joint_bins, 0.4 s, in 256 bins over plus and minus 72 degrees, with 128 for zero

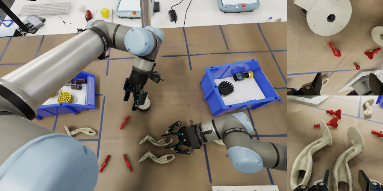R joints 79 -75 148 -134 -36 -135, 296 -73 25, -13 85 -51, 96 23 15, 48. L joints -112 -131 -69 -117 97 -321, 446 80 106, -63 37 -68, -74 -53 40, 77. Camera 227 -10 687, 41 4 -91, -2 -100 -6

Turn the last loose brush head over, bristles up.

119 112 110 181 124 109 255 128 135 120 142 126 201 254
